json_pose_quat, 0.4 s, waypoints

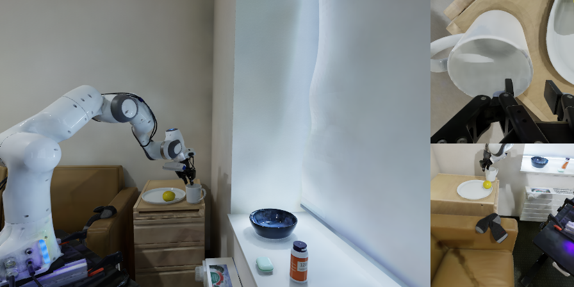R 804 116 64, 36 -1 -93, -9 99 -5, 42. Camera -213 -853 482, 79 60 -13, 61 -79 1
{"arm": {"position": [0.804, 0.116, 0.064], "rotation": [0.185, -0.049, 0.981, -0.015], "gripper": 0.042}}

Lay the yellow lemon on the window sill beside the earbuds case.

{"arm": {"position": [0.753, 0.137, 0.090], "rotation": [0.177, -0.107, 0.978, -0.022], "gripper": 0.083}}
